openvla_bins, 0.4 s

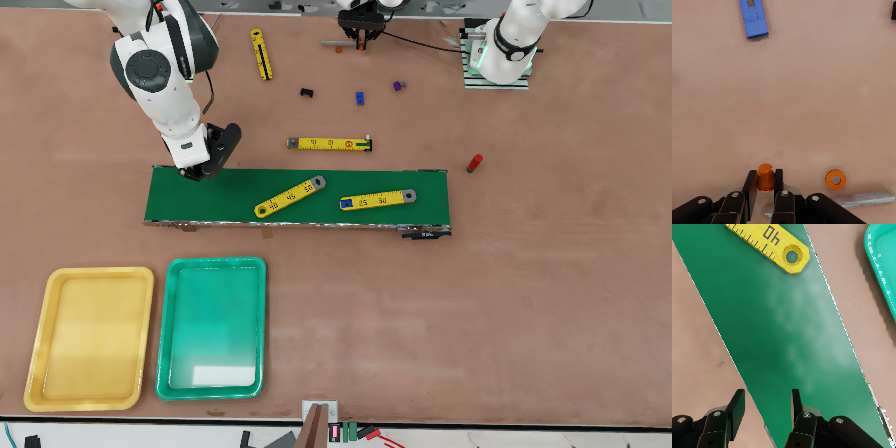R -301 -135 963, -1 31 95, -44 85 -29, 43. L 78 -546 1221, 0 39 92, -99 -11 5, 19. Camera 1036, 1 -32 -95

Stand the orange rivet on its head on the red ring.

128 128 128 128 128 128 123 129 132 128 79 123 130 0
